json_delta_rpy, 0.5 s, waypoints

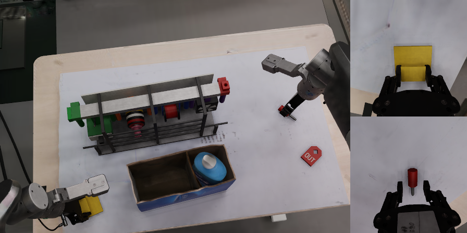R 534 -390 46, 7 5 -100, 64 -77 0, 36. L 333 212 20, 8 -26 -96, -96 -29 0, 39. Camera 175 -16 1030, 35 -5 -93, -13 -99 0

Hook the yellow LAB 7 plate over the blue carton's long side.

{"right": {"position": {"x": -4.1, "y": 31.6, "z": 29.0}, "rotation": {"roll": 3.8, "pitch": -1.3, "yaw": 0.7}, "grip": 0.52}, "left": {"position": {"x": 24.6, "y": -12.1, "z": 61.7}, "rotation": {"roll": 2.2, "pitch": -7.4, "yaw": -6.9}, "grip": 0.00}}
